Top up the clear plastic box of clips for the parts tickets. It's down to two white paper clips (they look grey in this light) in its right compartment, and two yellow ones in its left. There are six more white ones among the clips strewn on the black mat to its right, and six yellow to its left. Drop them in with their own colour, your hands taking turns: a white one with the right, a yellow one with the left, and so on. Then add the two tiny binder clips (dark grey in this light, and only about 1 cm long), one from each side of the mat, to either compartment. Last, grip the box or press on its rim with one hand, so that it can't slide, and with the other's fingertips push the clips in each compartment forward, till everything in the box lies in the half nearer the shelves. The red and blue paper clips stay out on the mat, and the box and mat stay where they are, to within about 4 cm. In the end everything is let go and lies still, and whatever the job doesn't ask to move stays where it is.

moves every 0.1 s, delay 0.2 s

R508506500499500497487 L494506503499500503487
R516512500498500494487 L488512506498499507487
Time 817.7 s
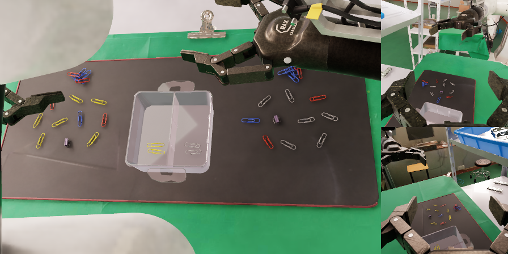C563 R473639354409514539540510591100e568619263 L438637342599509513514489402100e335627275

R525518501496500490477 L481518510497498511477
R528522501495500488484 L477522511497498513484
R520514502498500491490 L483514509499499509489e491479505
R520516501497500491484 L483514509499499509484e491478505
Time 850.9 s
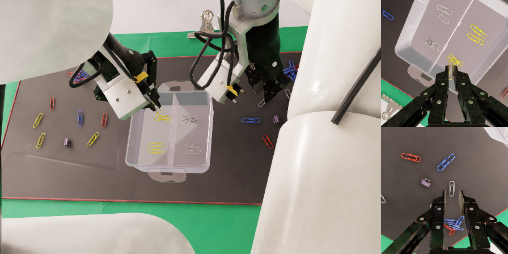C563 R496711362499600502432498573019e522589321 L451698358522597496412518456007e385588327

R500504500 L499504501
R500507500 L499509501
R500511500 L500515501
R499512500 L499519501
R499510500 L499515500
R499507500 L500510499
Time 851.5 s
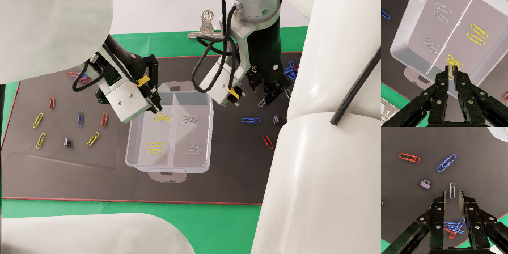C563 R497714362499600502432498573019e522590321 L451702358523597496412518455007e385590327

R499505500 L501504501500501500514
R499505500 L500502501500501500514
R500503500500500500481 L501494500501503500512
R500502500500500500481 L501487499501506500500
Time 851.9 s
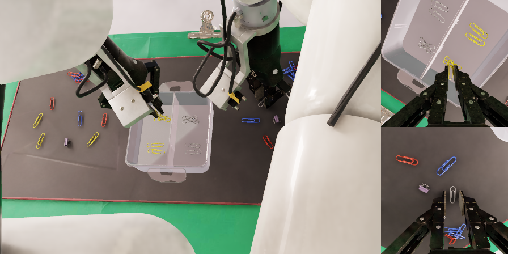C563 R497716362499600502432498573019e522592321 L450706358522597496412518456012e385592327

R498501502500500500488 L494476500502510500500
R497501502500500500494 L487469500503511501500
R497497501500500500494 L475477499503510503500
R497493500500499501494 L466488498503509504500
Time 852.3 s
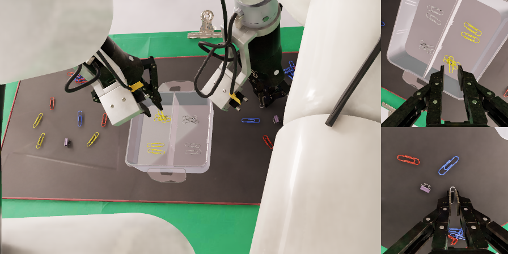C563 R497717362499600501432499573007e521592321 L449700357521598495408518466020e384589327

R497489500 L460496497502508504500
R500492500 L472497499501504503500
R496488498500499501494 L473500499501504503500
R492482496500498502494 L470503497502507503500
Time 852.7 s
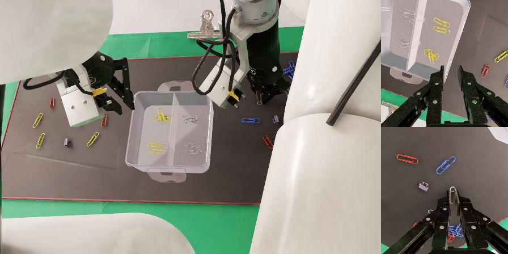C563 R496715362499600502431498572007e522591321 L438695356516599496403515479020e377585326

R490477498500497502494 L460505496502508505500
R494484498 L472503498501504503500
R486485496500498503494 L474503498501504503500
R476483493500498505494 L468506497501507503500
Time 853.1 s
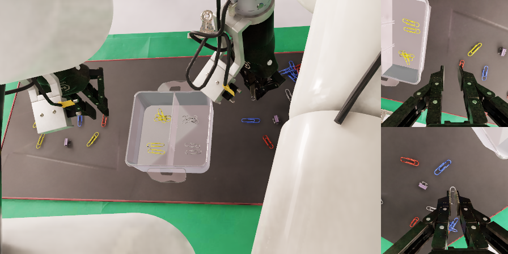C563 R493708362497600502429496570007e523587321 L426697355511599496401511488020e371584324

R471479493500498506494 L461508496501508504500
R481485495500499504494 L473506498501504503500
R480491494500499504494 L474506496500505503500
R473494492500498506494 L469507496500508504500
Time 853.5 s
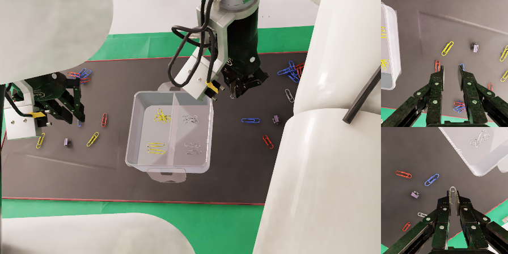C563 R484702360490599503427491568007e524584320 L414699354507600497400507498020e365584321

R466494492500497507494 L464508495500507504500
R477496495500499505494 L474505496500504503500e489495493
R481499495500499504494 L479505497500504502500e491495495
R482501495500498503493 L484504500501506501500
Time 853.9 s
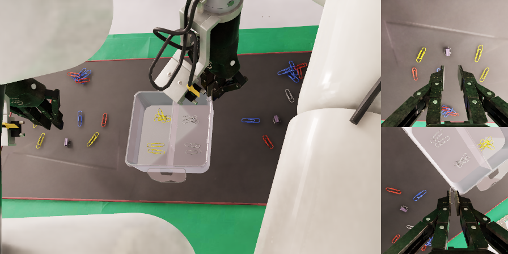C563 R474699358483598503426485566007e525583320 L403701352501600497400502508020e361585319

R484502495500498503493 L484505499501505502500
R486502496500499503493 L486504498501504502500
R489501497500499502493 L490504498500504501500
R493501499 L492503499
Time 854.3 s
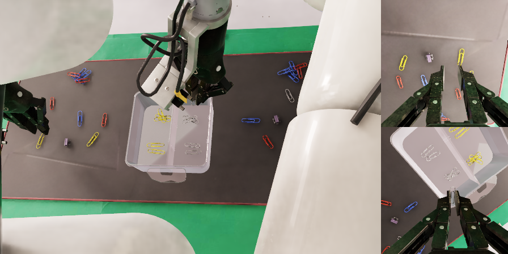C563 R467700356478598503425481564007e525584320 L397703352499600498401499515020e358584318

R495502499 L494504500500502501500
R495504499500499501493 L495505500500503501500
R495506499e502509499 L495506500500504500500
R495506498500499501493 L495507499500503500500
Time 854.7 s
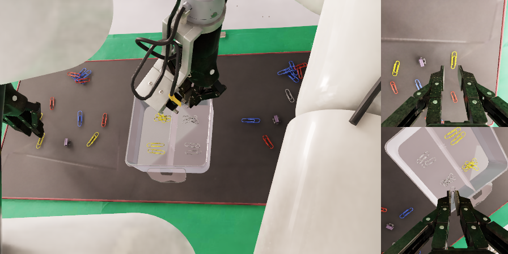C563 R464700356477597503425480563007e525586320 L394705351497600498402498519020e357585317

R498504497 L495505500
R499502498 L498503500e501497501
hold
L501499502
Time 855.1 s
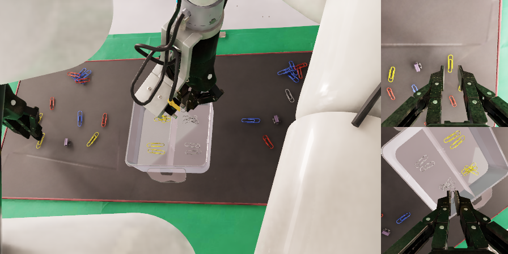C563 R463702355475597503425479562007e525588320 L392707351497600498403498523020e356586317

L502498502
hold
hold
hold
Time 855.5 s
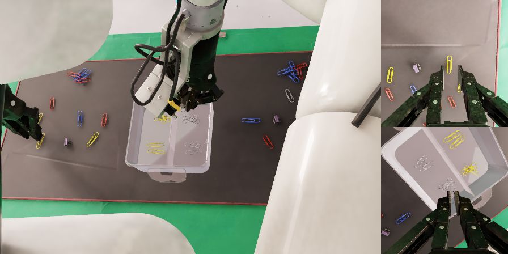C563 R463702355475597503425479562007e525588320 L392707351497600498403498523020e356585317

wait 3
R500504500 L500504500
R500509500 L500508500
R500515500 L500511499
R500518501 L500513499
R500515501 L500511499
R500509501 L500508499
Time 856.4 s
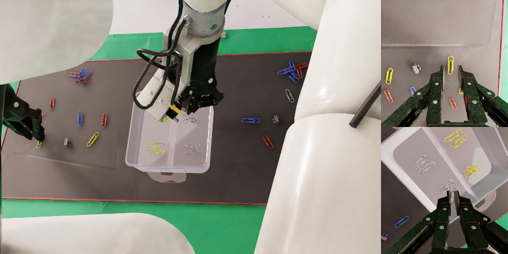C563 R463707355475597503425479562007e525591320 L392709351497600499403498523020e356586317

R500504501501500500514 L500506500
R500502500501500500513 L499506500
R500496500500499500511 L499504499500501501480
R501491501 L499502499500501501480
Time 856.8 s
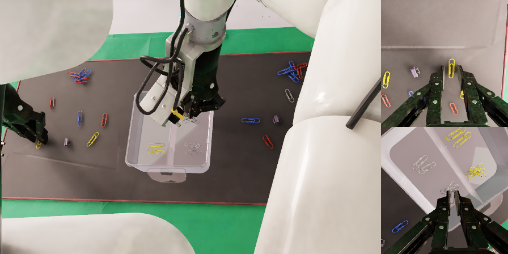C563 R463710355476597503425479562013e524593320 L393712351497600498403498523020e357588317

R503481501501498500500 L501501498500500500488
R504475499501497500500 L501501499500500500494
R518477497501497498500 L501495499500501499494
R529482494501497496500 L502489499500501499494
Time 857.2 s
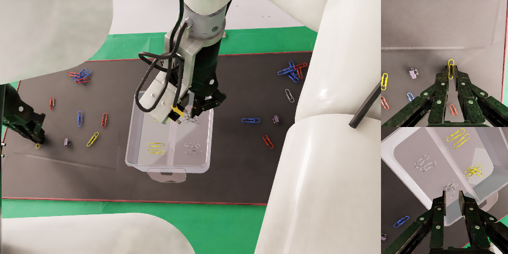C563 R463705355476597503423479560019e525590320 L392713351496600499403497523007e357588317

R525489495500499497500 L501490500
R526496495500499497500 L508485502500501499494
R532500493500498496500 L515479502500502498494
R529501494500498497500 L516481504
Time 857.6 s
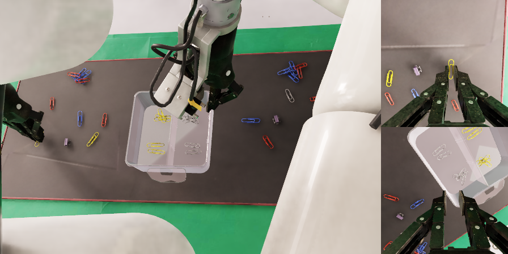C563 R472699353479598503421481558019e530585318 L393710351497600498403498525007e357586317

R524502496500499497500 L522487504500502498494
R525503495500499497500 L530489504499502497494
R529504494501498497500 L538488506500503495494
R520502497 L524493503500502497494
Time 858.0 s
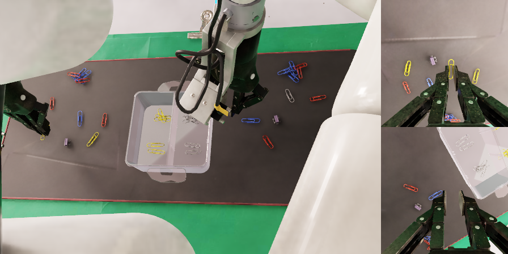C563 R482700350483599502419485556019e535584316 L401703352500600498404501527007e359584319

R518503497500499498500 L523494503500501497494
R521505495500498497500 L530492505500501497494
R528507493500498496500 L538490505501502496494
R519505495 L525493503501502497494
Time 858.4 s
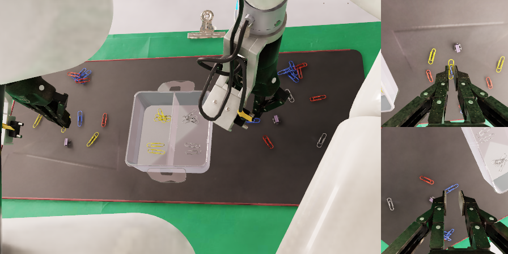C563 R491701349486599502417487554019e540584313 L412700353505600498404506529007e364583321

R519504496500499498500 L524494503500502497494
R523505494500499498500 L530493504500502497494
R529507493500499497500 L539491504500502496494
R518505496 L525495502500502497494
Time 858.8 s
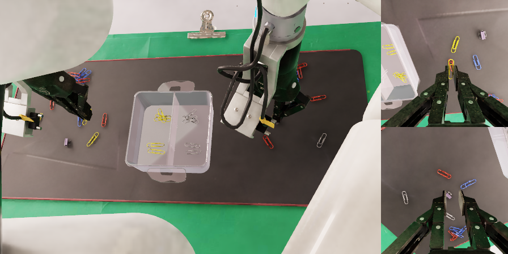C563 R499703346490599502415490552019e543584311 L423697354509600498405510531007e369582323

R517504496500499498500 L525497503500502497494
R522505495500498497500 L530498504500501497494
R526506494500499497500 L537498503500502496494
R518505495500499498500 L527499501500502497494
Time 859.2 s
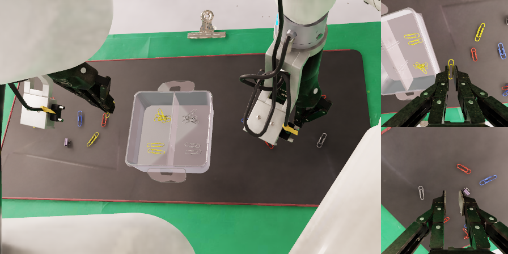C563 R507705344493600502414493551019e547584309 L434695356514599498407514533007e375582325

R514505496500499498500 L520501501500502498494
R512505497 L518502502500501498494
R511505497500499499500 L518503501500501498494
R509505498 L515502500500501498494
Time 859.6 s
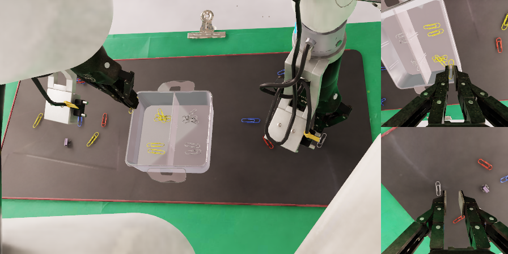C563 R515707342497600502413496550019e550585307 L444695357517598498408517535007e381583326

R507504499500498499500 L512502500
R506502499 L509501501500501499494
R504503499 L507503500
R504505499 L506505500
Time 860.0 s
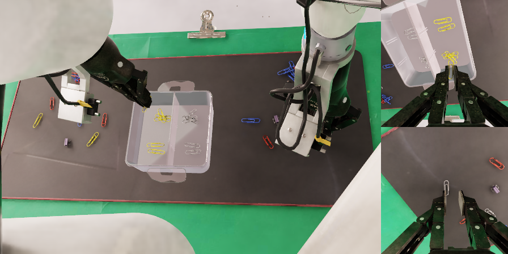C563 R518709341498600501412497548019e551586306 L449696357519598498409519536007e384585327

R503506499 L505506500500501499494e500510500
R503505499500499499500 L505506500e499511500
R503503500 L502505499
L500503499
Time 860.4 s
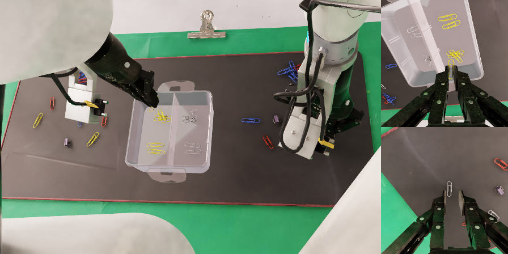C563 R519710341498600501412498548019e552586305 L452697357521598498409520537007e385586327

hold
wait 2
R500504500 L500505500
R500508500 L500509500
R501511500 L500515500
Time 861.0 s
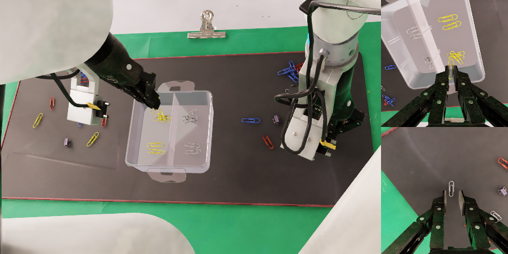C563 R520711341499600501412499547019e551587305 L452698357521598497409520537007e386588327

R501512500 L499519499
R501509500 L499516499
R500507500 L499510499
R500505501 L499505500500500500514
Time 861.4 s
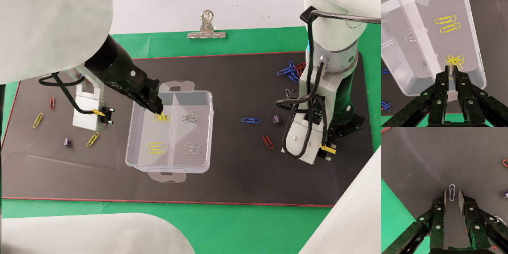C563 R520715341499600501412499547019e551589305 L452704357521598497409520537007e386591327

R500505500 L499502500500500500514
R500503500500501500480 L499498500501501500512
R500502500500501500480 L499494501
R498502500500500501488 L497487501501502500500
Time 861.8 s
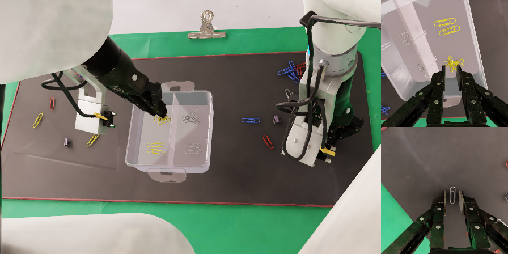C563 R520717341499600501412499547016e551590306 L452705357521598497410520538018e386593327

R497501500500500501494 L496482501501502501500
R497495500500499501494 L491478500501502502500
R496489501500497501494 L486477498501503503500e496486499
R488479503500495502494 L479483496501503504500
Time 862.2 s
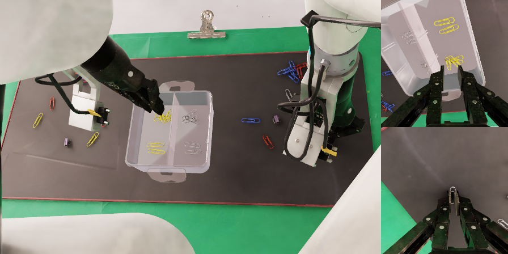C563 R520717341499600501412499547007e551590306 L451701356520598498411519541020e385590327

R482473504501493503494 L472490495501502505500
R472478506501493504494 L473496496500502505500
R467485507500495504494 L475499497500501505500
R464488508500495504494 L479500497501501504500
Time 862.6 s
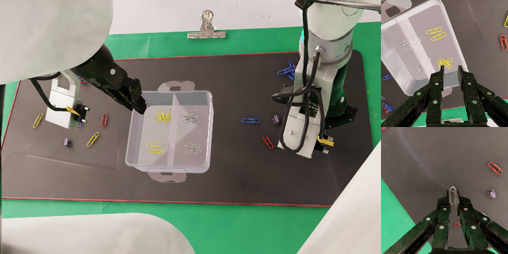C563 R515709342496600502408496540007e550586306 L444695354514599498412514545020e382585327

R478492505500497502494 L486500498
R479493504500497502494 L485501499500501503500
R472492506500496503494 L482503497500501504500
R463490509501495505494 L480504496500501504500
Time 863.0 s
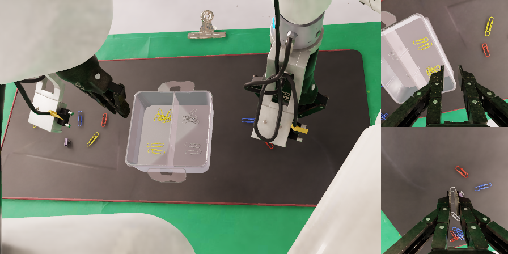C563 R504705345492600501407492535007e545585310 L437695353510600498412509547020e380584326

R477493505501497503494 L487502497e494492498
R478494505501497503494 L486504498501501502500e494492498
R470492507501496503494 L486504498501502503500
R462490508501495504494 L481507497500501504500
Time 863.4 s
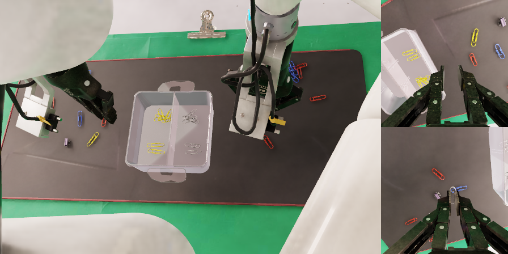C563 R493702348487599502405487529007e541584313 L431697352505600498413505548020e378583326

R476494505501496503494 L487504499
R477497505501497503494 L488506497500501502500
R471497507501496504494 L486510496500502502500
R465497507501496504494 L484511496500501503500
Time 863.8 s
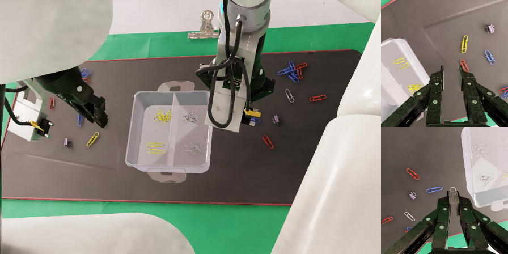C563 R482700350483598502404483524007e536584316 L426699351502600499413502550020e377582325

R476498505500498503494 L489508498
R480500503500497502494 L493507498500501501500
R483502503501497502494 L493508498500501501500
R482502503501496502494 L492507498500501502500
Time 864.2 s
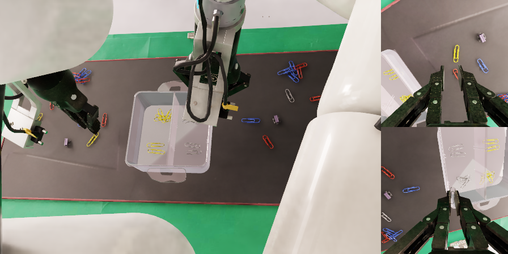C563 R472699353479598502404479519007e531585318 L422702350499600499414499551020e376583325

R487501503501497502494 L494506499
R489500502 L496505499
R493501501500499501494 L497503499500501500500
R494503501500498501494 L497503499
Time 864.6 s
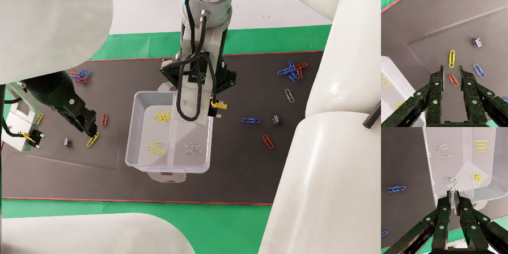C563 R466700355476597503404476515007e528587319 L420705349497600499415498552020e375584325

R494504501 L497504500
R494505501500498501494 L497505499500501501500
R494505501 L497505499
R496504500 L498503499
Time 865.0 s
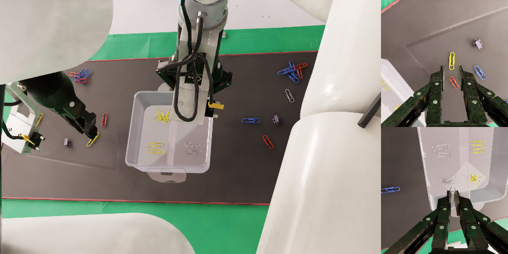C563 R464701355475597502404475512007e526588320 L419706349497600500415498553020e375585325

R498501500
hold
hold
hold
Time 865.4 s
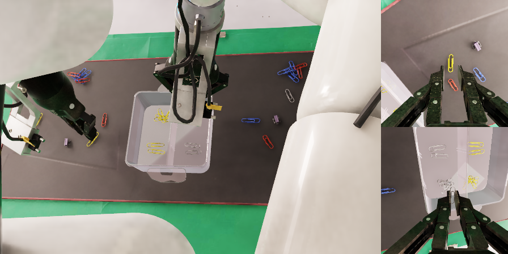C563 R463703355475597502404475511007e525589320 L419707349496600500416497554020e375586325

R500504501 L500504500
R500509501 L500508500
R500515500 L499511500
R500518499 L500512500
R500515499 L500510500
R500509500 L500507499
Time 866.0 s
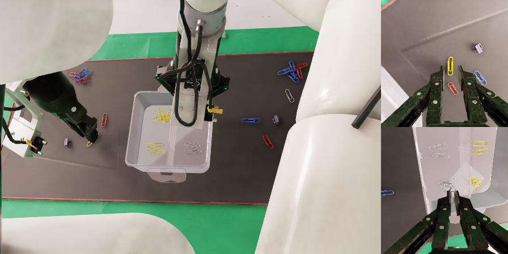C563 R463707356475597502404474511007e525591320 L418710349496600500416497554020e375588325

R499504500501499500514 L500505500
R500502500500499500514 L500505500
R500495499500498500511 L500503500500501500480
R501489499501496500500 L500502500500501500480
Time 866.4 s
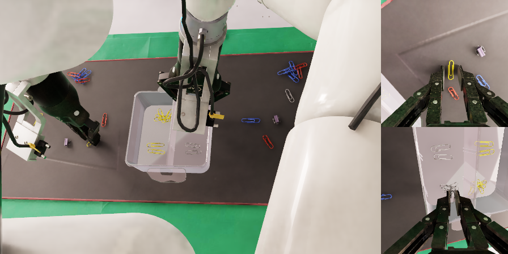C563 R463710356475597503404475511013e525593320 L418713349496600500416497554020e375589325

R502479500502493499500 L501502500500500500488e499507500
R508473501502492498500 L501501499500500500494e499507499
R519477505502492497500 L501496499499499499494
R531485506501492496500 L501490499499498499494
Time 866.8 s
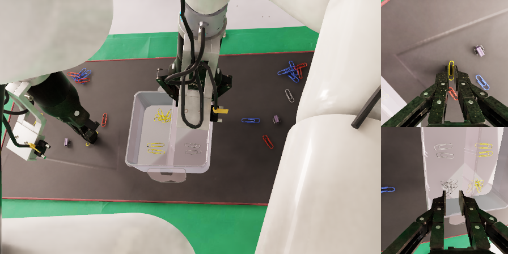C563 R464705356476597502403476503019e525590320 L418713349496600500416497555007e375590325

R529492506500495496500 L500489500
R529497506500496496500 L505482503501499499494
R532502506501494495500 L509476503500498498494
R531503505501495495500 L510476504500498497494
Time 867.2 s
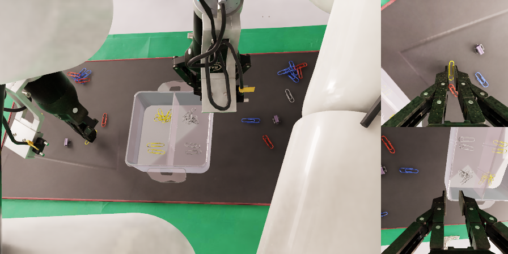C563 R474699358480598502402480492019e527586319 L419710349497600499416498554007e375589325

R528504506500496496500 L517479506500498496494
R529506506500495496500 L526479508500498494494
R531508505500495495500 L531478510500498494494
R520506502500497497500 L520486505500499496494
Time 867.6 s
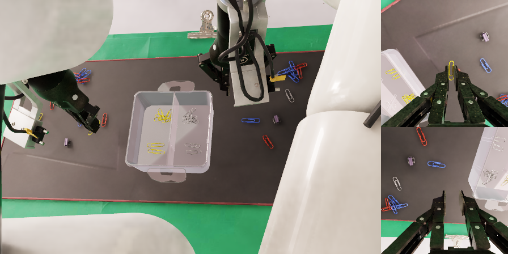C563 R486701360486599501402487484019e528585319 L425701350502600499414502551007e375585325

R519506503500497497500 L523492505500500496494
R524508504500495496500 L530495508500499494494
R528509504500495496500 L536495509500499493494
R519507502499497497500 L526497504499499495494
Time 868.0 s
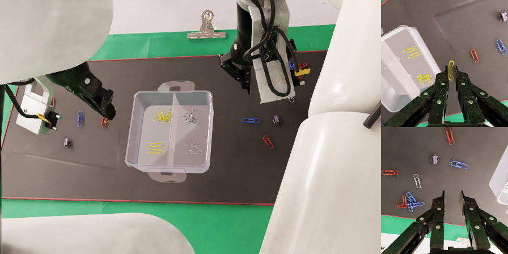C563 R495703362491600501403491477019e528586319 L434696353508600499413508550007e378584326

R515507502499497497500 L521500503499499496494
R512507501500496498500 L519502503500499496494
R511507500500496498500e501499500 L518502503500499496494
R511505502500497499500e500498500 L515501503499499497494
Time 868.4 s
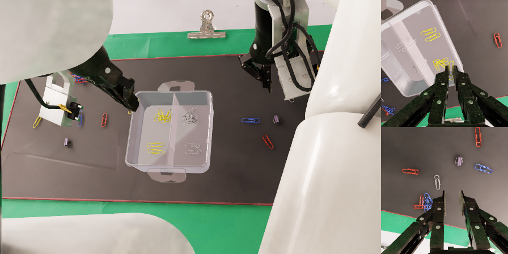C563 R503706363495600500404496472019e528588319 L444695355515599498413514548007e382585327

R507503503500498499500 L512501503
R504501502 L509501500
R502503501500498499500 L507502499500500498494
R503505501 L506504500
